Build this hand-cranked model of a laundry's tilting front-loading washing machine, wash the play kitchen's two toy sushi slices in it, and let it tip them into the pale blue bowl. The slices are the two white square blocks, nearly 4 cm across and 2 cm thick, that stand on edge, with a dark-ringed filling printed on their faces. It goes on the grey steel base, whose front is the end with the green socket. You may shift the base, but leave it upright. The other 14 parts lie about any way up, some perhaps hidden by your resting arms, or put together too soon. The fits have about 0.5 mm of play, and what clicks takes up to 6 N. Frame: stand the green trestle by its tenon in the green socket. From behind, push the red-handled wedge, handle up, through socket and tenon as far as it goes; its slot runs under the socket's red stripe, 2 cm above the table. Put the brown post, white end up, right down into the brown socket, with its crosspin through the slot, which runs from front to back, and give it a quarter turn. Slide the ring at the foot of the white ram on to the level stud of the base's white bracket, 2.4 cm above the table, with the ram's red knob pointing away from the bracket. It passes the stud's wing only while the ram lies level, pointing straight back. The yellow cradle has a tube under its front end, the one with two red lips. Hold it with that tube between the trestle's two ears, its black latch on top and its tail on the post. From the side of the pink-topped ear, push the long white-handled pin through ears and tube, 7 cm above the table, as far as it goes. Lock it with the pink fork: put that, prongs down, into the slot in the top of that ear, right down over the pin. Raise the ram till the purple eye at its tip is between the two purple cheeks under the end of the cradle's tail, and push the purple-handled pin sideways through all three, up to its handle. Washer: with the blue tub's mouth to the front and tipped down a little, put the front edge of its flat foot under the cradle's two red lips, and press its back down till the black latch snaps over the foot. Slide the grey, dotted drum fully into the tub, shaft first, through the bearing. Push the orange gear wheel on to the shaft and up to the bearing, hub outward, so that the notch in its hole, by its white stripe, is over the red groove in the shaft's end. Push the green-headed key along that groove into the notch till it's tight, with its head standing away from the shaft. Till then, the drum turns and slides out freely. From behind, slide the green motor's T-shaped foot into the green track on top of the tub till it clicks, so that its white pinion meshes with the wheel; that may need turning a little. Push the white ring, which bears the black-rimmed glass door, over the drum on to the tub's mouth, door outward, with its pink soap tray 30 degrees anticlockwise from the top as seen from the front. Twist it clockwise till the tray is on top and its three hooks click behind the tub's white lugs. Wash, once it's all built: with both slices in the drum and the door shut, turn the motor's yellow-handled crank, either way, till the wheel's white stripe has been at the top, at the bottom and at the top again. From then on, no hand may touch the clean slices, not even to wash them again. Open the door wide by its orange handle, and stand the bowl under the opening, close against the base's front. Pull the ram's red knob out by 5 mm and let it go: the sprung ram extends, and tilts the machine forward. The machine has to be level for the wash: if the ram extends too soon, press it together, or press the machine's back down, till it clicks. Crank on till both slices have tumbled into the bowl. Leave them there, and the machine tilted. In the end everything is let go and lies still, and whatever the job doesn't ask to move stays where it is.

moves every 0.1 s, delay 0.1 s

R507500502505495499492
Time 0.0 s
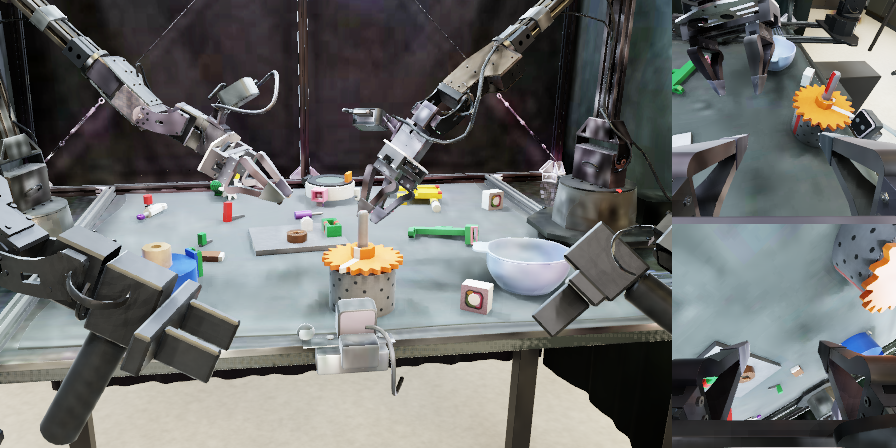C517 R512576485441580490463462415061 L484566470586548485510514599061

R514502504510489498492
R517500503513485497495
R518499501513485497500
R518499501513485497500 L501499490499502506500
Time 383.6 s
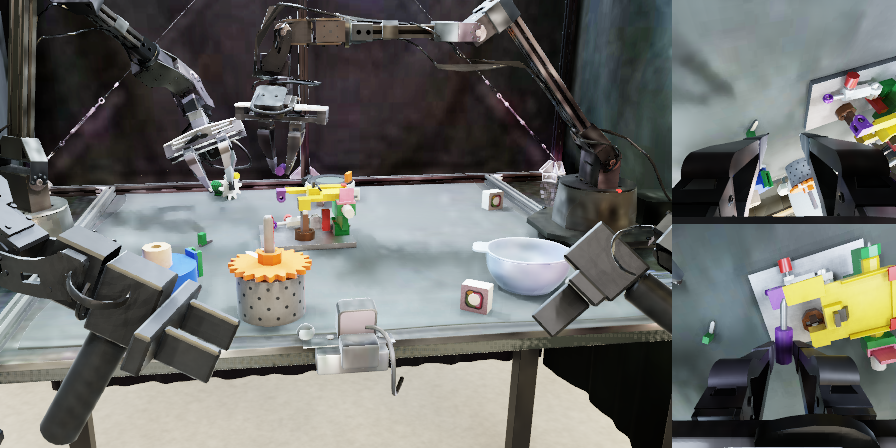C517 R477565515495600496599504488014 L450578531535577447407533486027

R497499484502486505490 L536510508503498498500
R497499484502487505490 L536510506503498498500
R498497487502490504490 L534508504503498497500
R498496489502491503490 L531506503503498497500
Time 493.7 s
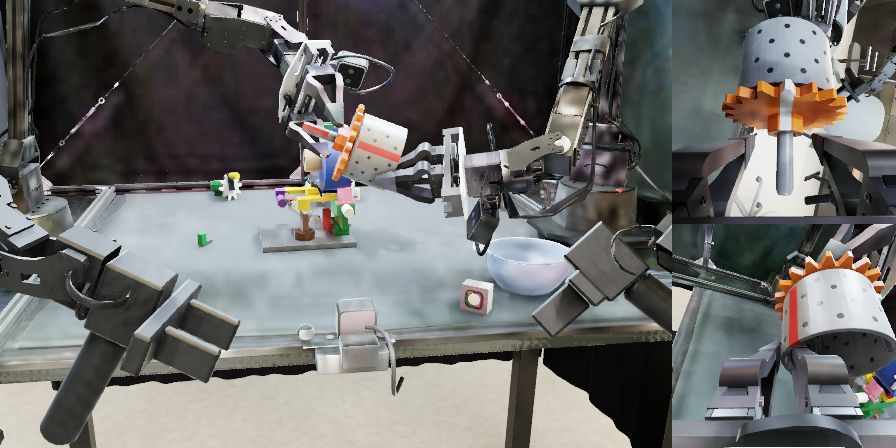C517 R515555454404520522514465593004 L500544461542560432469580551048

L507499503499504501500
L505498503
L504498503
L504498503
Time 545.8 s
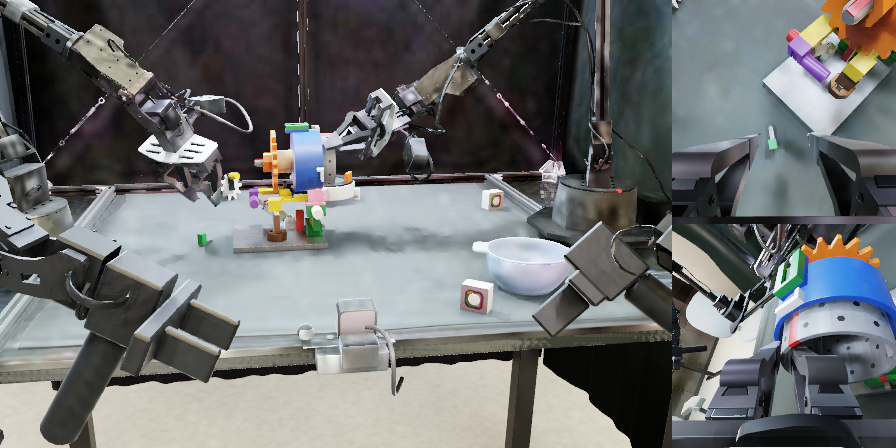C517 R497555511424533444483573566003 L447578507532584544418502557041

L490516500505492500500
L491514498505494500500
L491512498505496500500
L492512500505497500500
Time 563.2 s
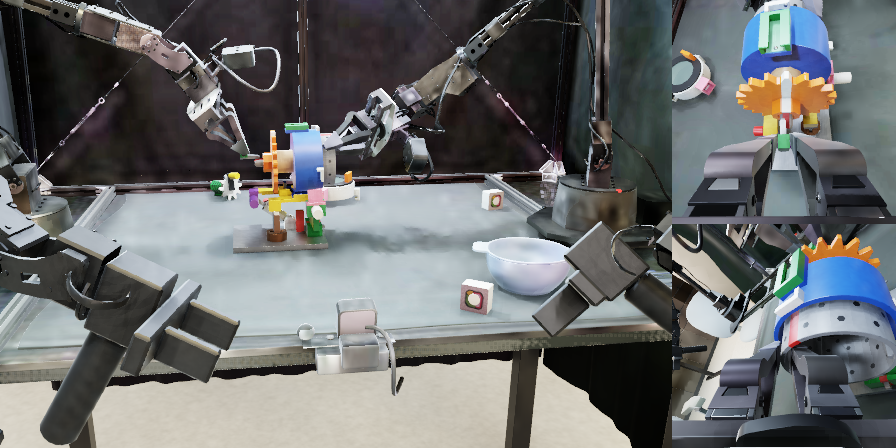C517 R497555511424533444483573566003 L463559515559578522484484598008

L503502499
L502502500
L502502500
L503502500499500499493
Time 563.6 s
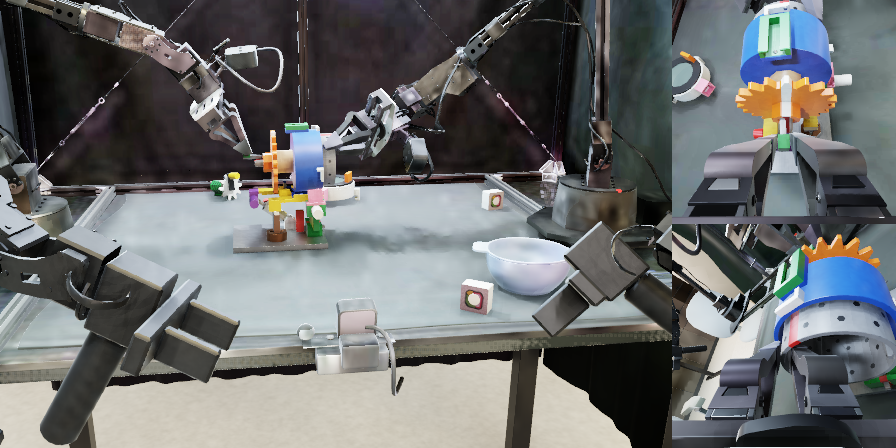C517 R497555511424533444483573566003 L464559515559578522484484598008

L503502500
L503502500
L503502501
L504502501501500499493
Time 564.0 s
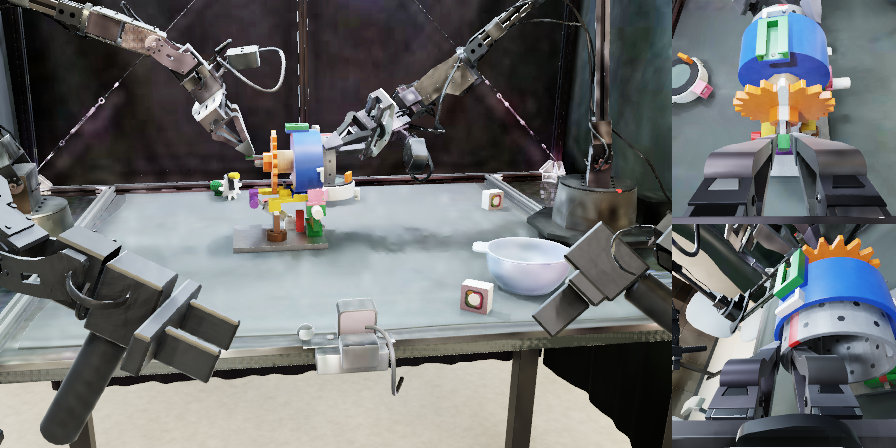C517 R497555511424533444483573566003 L465559515560577521484485598008

L503501501
L503500501
L501501501
L502500501
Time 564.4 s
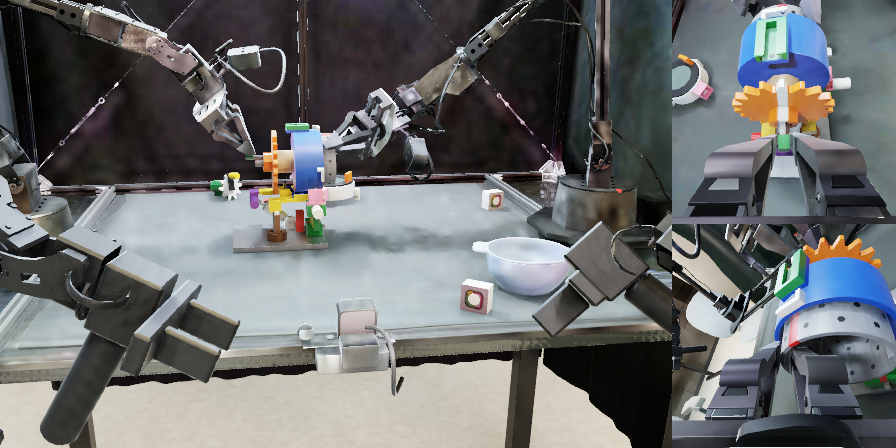C517 R497555512424533444483573566003 L466559515560577522485485598008

L502501501
L502501501
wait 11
L500500501
L498499501
L498500500
L497501501
L496502501
L495502500
L495503501500500500493
L495504502
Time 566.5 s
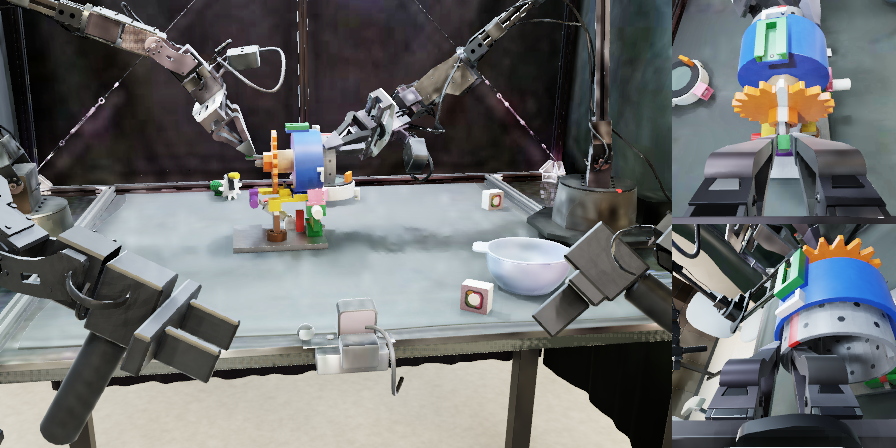C517 R497555511424533444483573566003 L466559515560577522485485598008

L495504502
L495502502
L495503501
L495504500
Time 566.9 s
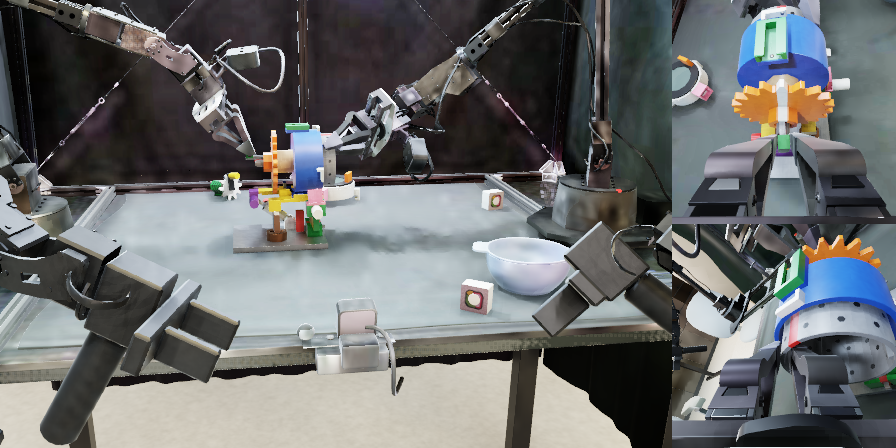C517 R497555511424533444483573566003 L466559515561577521485485598008

L497504500
L498504500
L498504501
L498504502
L499504502
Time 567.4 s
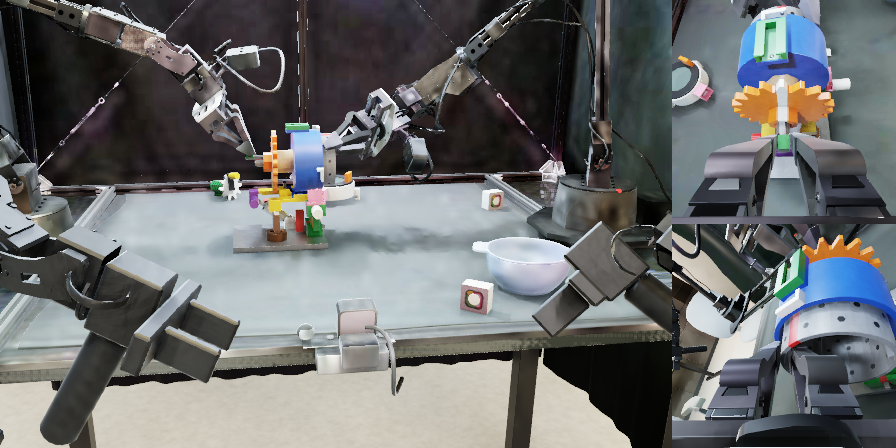C517 R497555511424533444483573566003 L466559515561576521485485598008

L500503502
L501503502
L502503502
L503502502
L503501502
L503501503500500499493
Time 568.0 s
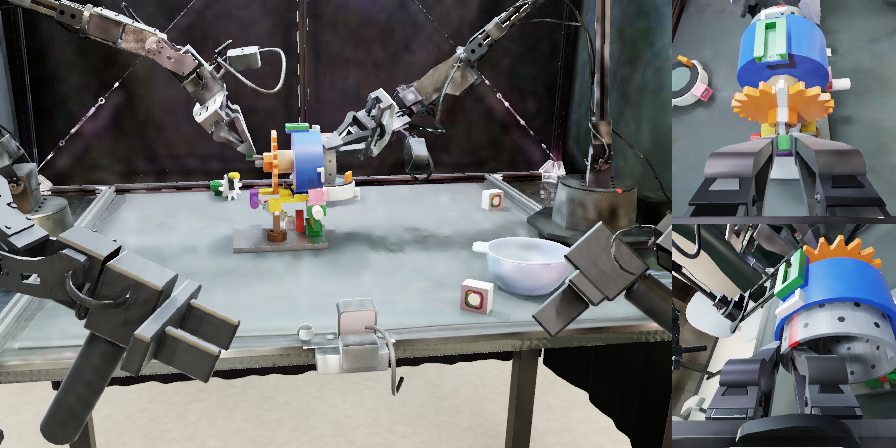C517 R497555511424533444483573566003 L466559515561577521485485598008

L504501503
L503502502
L503501502
L502501502
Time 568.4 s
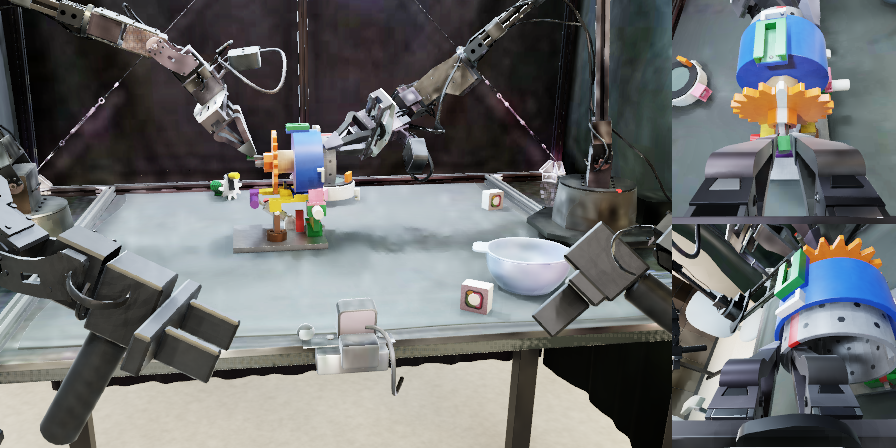C517 R497555511424533444483573566003 L466559515561577521485485598007

L502501502
L502501502
L502501502
L502501502
L502501502
L502501502
L502501502
L502501502
L502501502
L502501502
L502501502
L502501502
L502501502
L502501502
L499500502
L496500501
L494500500
L491500500
L490501500
L488502500500500499494
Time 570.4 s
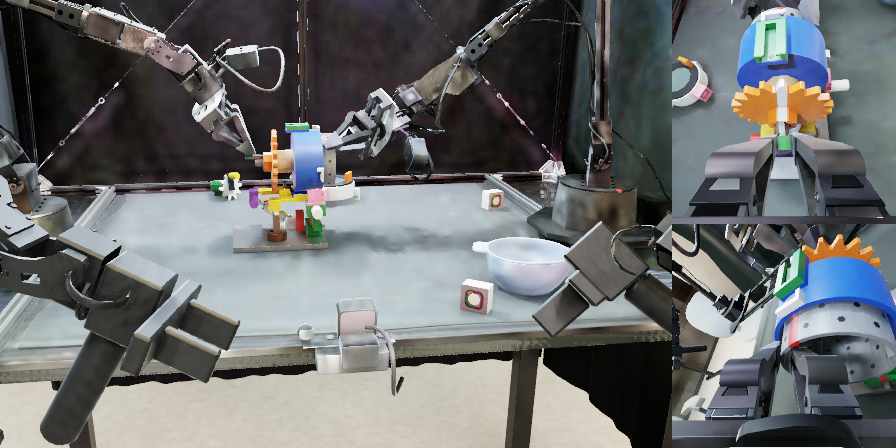C517 R497555511424533444483573566003 L466558515561576521485485598007

L488502500
L488504500
L488506500500499500494
L488507500
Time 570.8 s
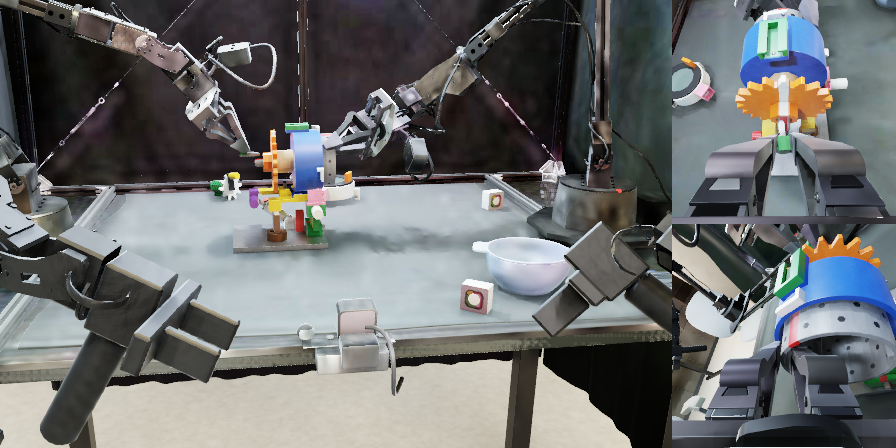C517 R497555511424533444483573566003 L463558515563575521485485598007

L489507500
L490507500
L492507501
L494506501
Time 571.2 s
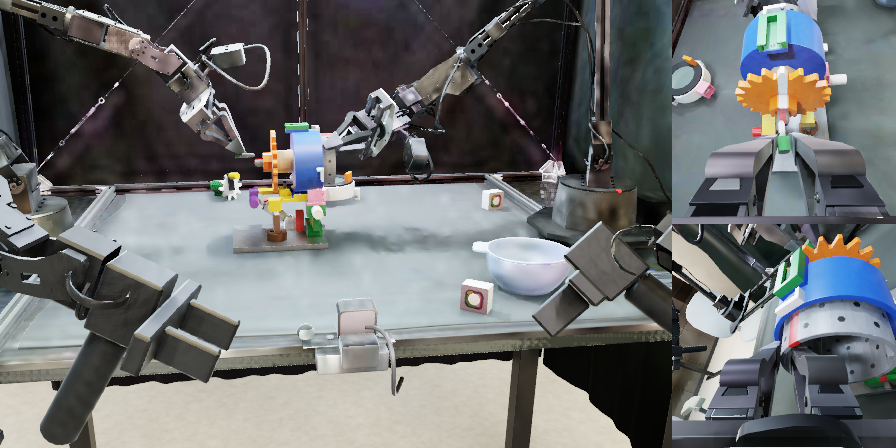C517 R497555511424533444483573566003 L462558514564574521485485598007

L495506501
L495506501
L495506501
L495506501
L495506501
L495506501
L495506501
L495506501
L495506501
L495506501
L495506501
L496504500
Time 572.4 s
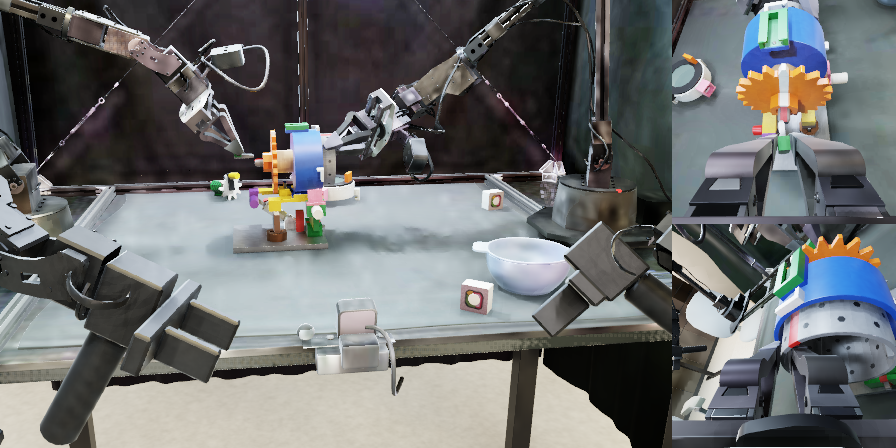C517 R497555511424533444483573566003 L461559515563574521484485598007

L497502500
L498502500
L498502500
L499501500
L499501499
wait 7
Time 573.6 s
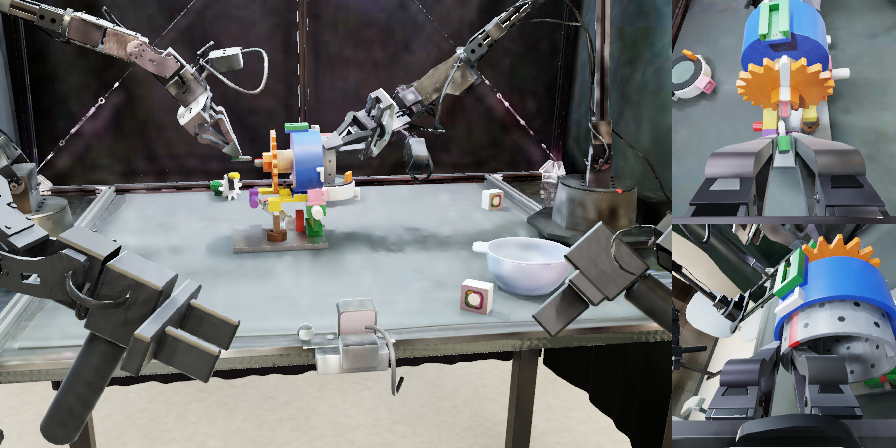C517 R497555511424533444483573566003 L460559515563575522484485598007

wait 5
L500500500500500498494
L501501500
L504500501500501498494
L506500501
L505500502
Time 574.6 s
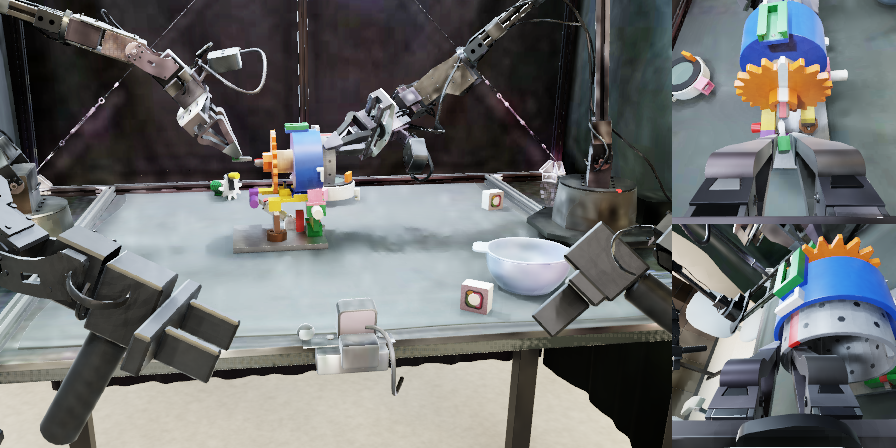C517 R497555511424533444483573566003 L461560514564574521484486598007

L505499503
L505498503
L505497503500500498494
L506496503
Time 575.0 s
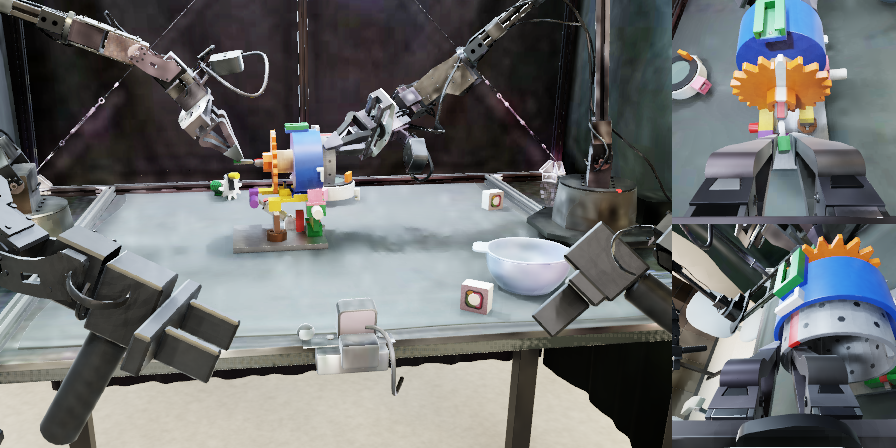C517 R497555511424533444483573566003 L461561514564574520485486598007

L506496504
L505497504
L506496504
L506495504
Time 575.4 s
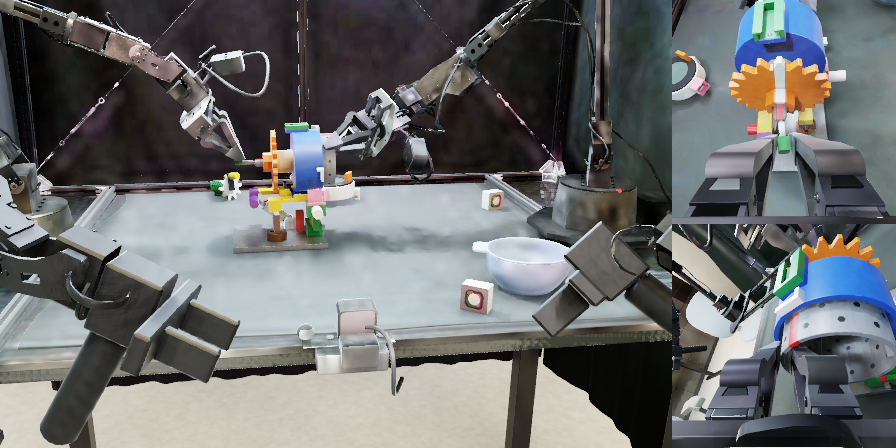C517 R497555511424533444483573566003 L462561514564574520485487598007

L507494504
L507493504
L507492504
L507491504502500497494
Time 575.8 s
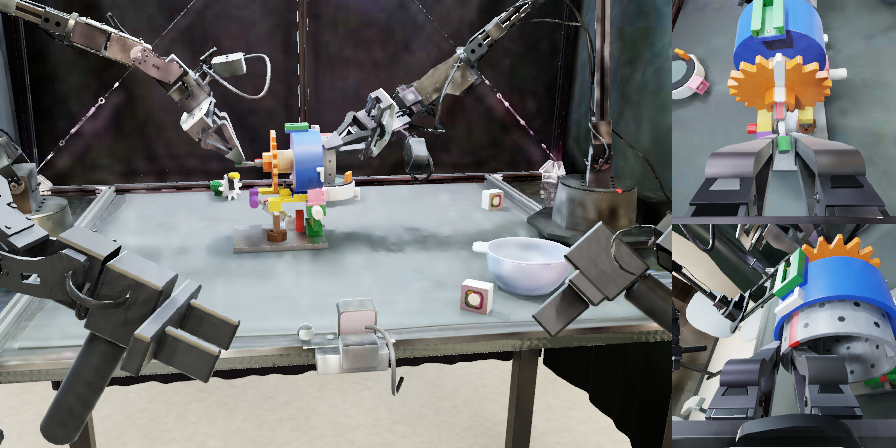C517 R497555511424533444483573566003 L462562514563575520485487598007

L506492504
L506493503
L507492503
L507492503
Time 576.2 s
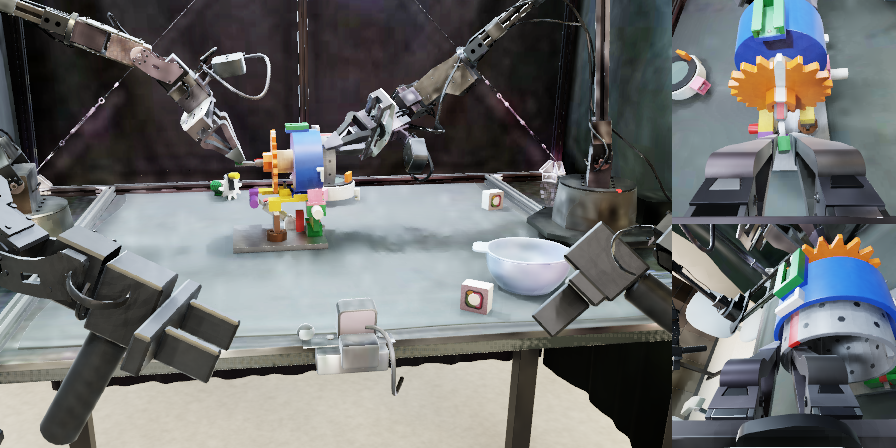C517 R497555512424533444483573566003 L462562514563575520485486598007

L507492503
L506492503
L506492503
L507492503
L507492502
L507492503
L506492503
L506492503
L505491502501500497494
L503490502501499497494
L501490501501500497494
L499492501
L497495501
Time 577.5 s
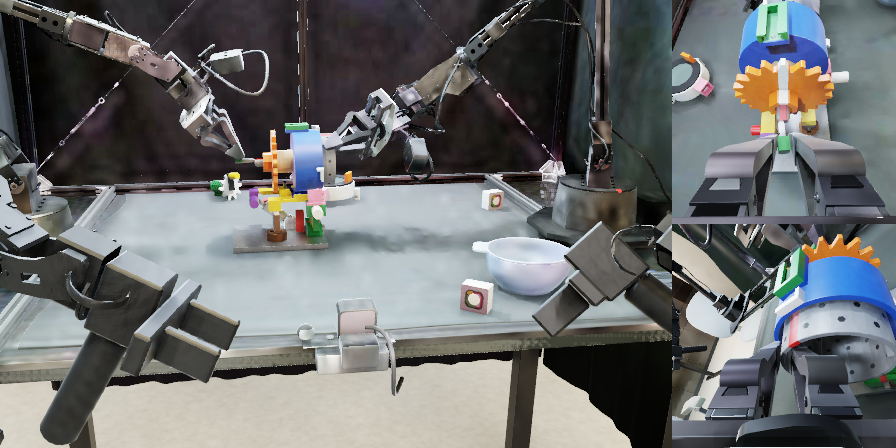C517 R497555511424533444483573566003 L461560515565573521484486598007

L496498501
L497496501
L499493502
L501495502
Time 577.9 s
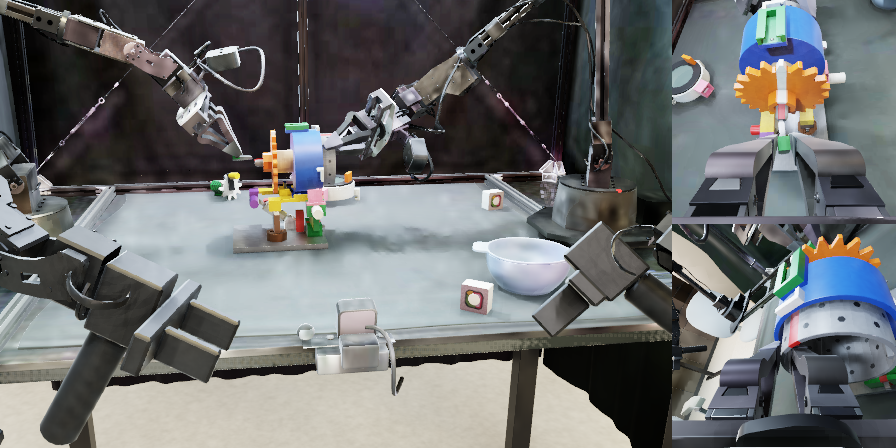C517 R497555511424533444483573566003 L460559514565573521485486598007

L505496503
L507496503
L508496503
L508494503
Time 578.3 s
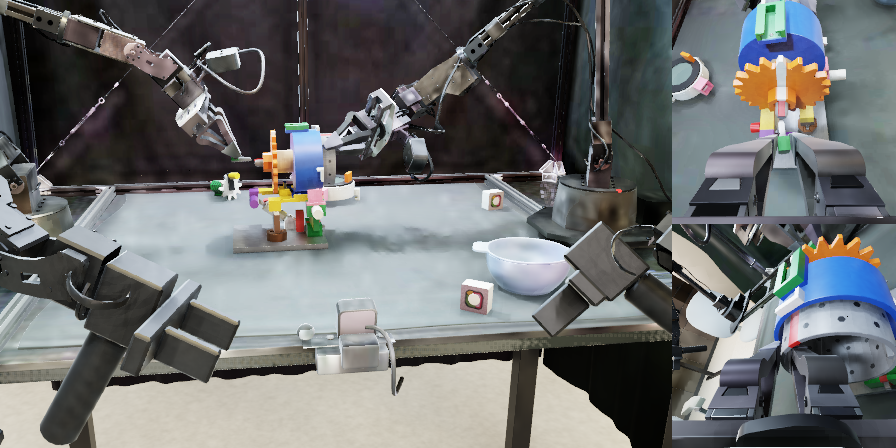C517 R497555511424533444483573566003 L460560514564574521485486598007

L508494503
L506493503
L505493502
L505493502
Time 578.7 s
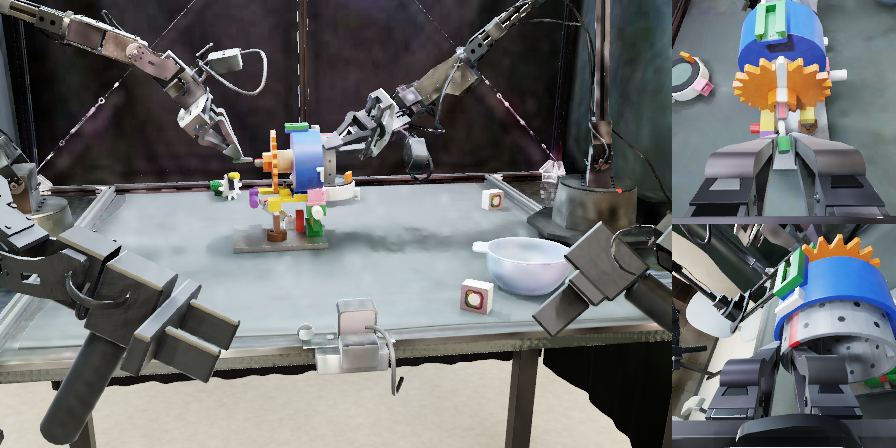C517 R497555511424533444483573566003 L461560514564574521485486598007

L504493502
L504493502
L504493502
L504494502
L505493502
L504494502
L505493502
L505494502
L504493502
L504493502
L505494502
L504494502
L504493502
L505494502
L505493502
L504493502
L504493502
L505493502
L504493502
L504493502
L504494502
L505494502
L505494502
L504493502
L504493502
L505494502
L505493502
L504493502
L505493502
L504494502
L504493502
L504493502
L505493502
L504493502
L504493502
L505493502
L505494501
L505493502
L504493502
L504493502
L505494502
L505494502
L504493502
L504493502
L505493502
L504493502
L503494502
L502493502
L502496501
L502498501
L502498501
L501499502
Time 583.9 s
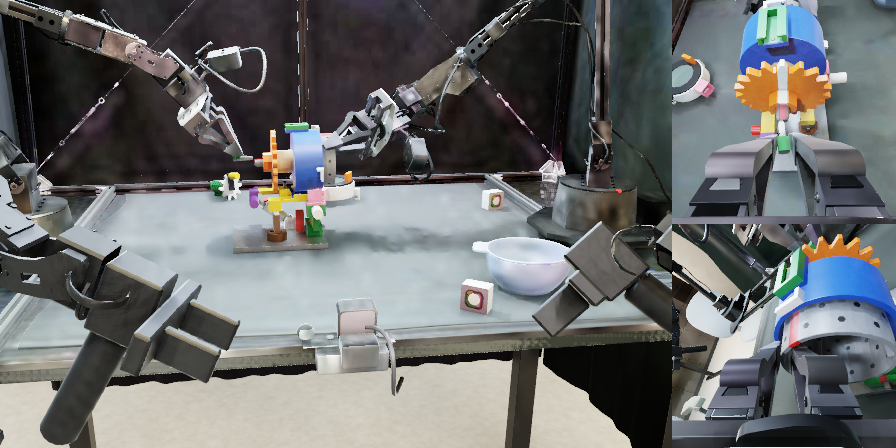C517 R497555511424533444483573566003 L461559514565573521485486598007

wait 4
L502498501
L503496502
L503496502
L503497502
L504495502
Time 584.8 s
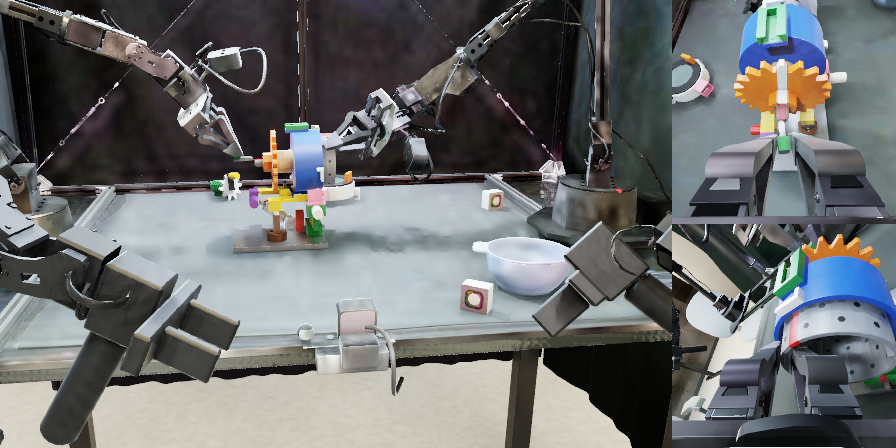C517 R497555511424533444483573566003 L461559514565573521485486598007

L505494502
L504495502
L505495502
L505493502
L505493502500500498494
L505493502
L504494502
L503495502
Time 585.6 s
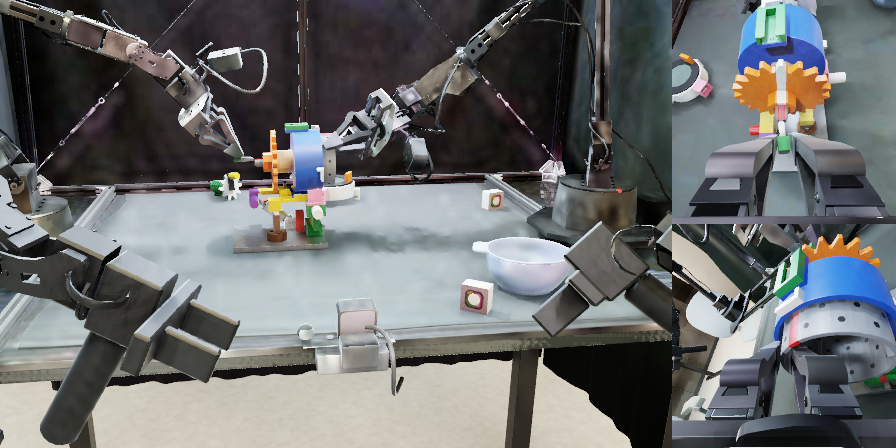C517 R497555511424533444483573566003 L461559514565573520485486598007

L503494503
L503495502
L503495502
L503495502
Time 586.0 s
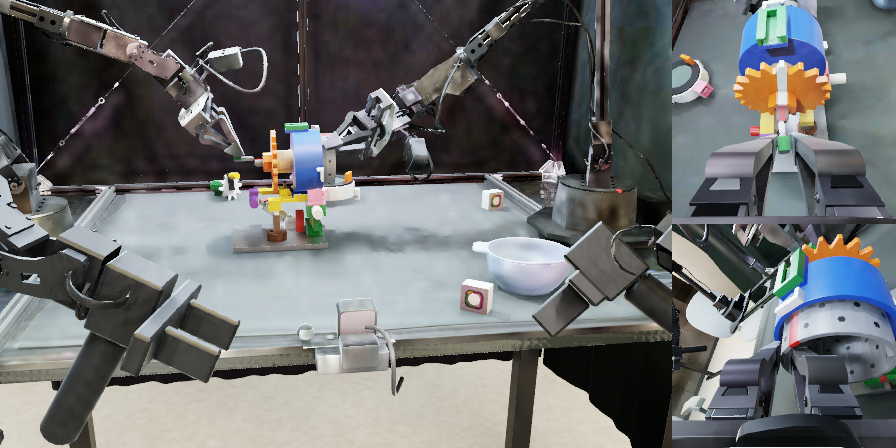C517 R497555511424533444483573566003 L461559515565573521485486598007

L503495502
L503495502
L503495502
L503495502
L502496502
L503496501
L503496501
L503496501
L503496501
L503496501
L502497501
L502497501
L501498500
L501498501
L501498501
L501498501
L501498501
L501498501
L501498500
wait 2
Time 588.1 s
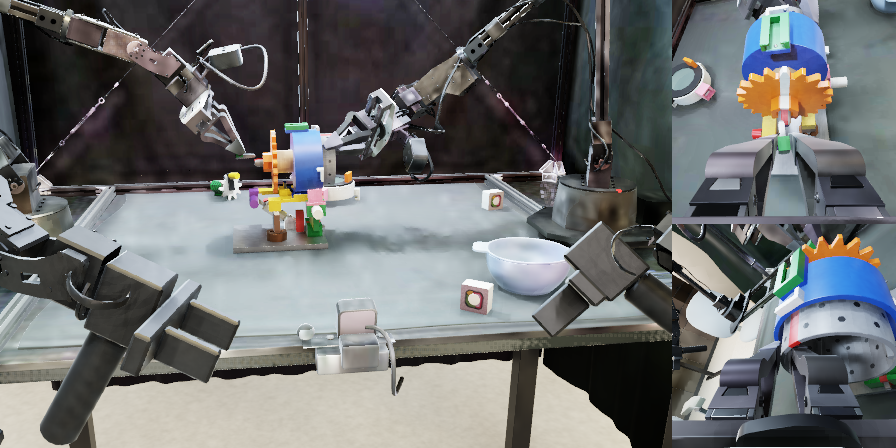C517 R497555511424533444483573566003 L462558515566572521484486598007

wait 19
L501501500
hold
L501503500
L501504500500500501494
L500505500
L499506499500500502494
L499506499
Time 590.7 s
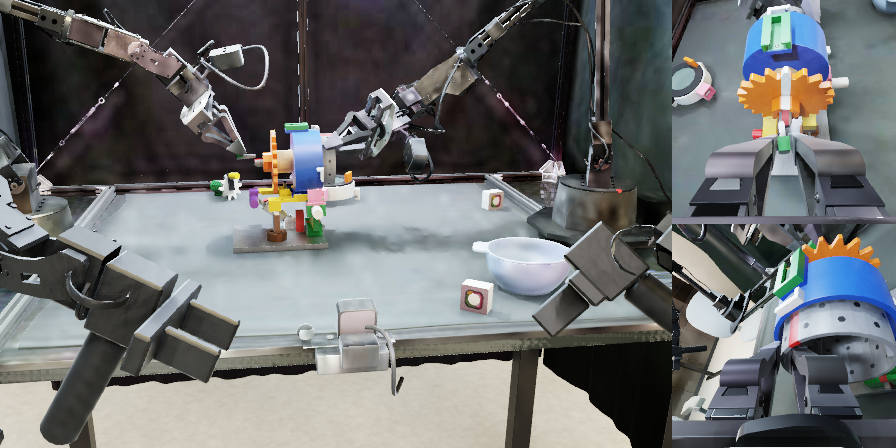C517 R497555511424533444483573566003 L462559515566572521484486598007

L499506499
L499505499
L499505499
L500503500
L500502500
hold
L500502500
